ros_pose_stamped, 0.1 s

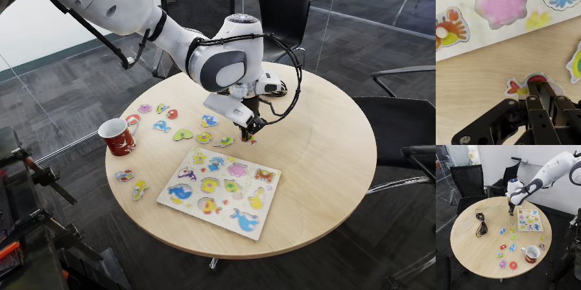R 720 -115 56, 1 -1 -100, -12 99 -1, 12. Camera 341 -493 589, 39 56 -73, 75 -65 -9
pose: {position: {x: 0.7203, y: -0.1149, z: 0.0564}, orientation: {x: -0.059, y: 0.998, z: -0.004, w: 0.004}}
gripper: {position: 0.0123}

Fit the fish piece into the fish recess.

pose: {position: {x: 0.6336, y: -0.1418, z: 0.1089}, orientation: {x: -0.154, y: 0.988, z: -0.003, w: -0.013}}
gripper: {position: 0.0001}
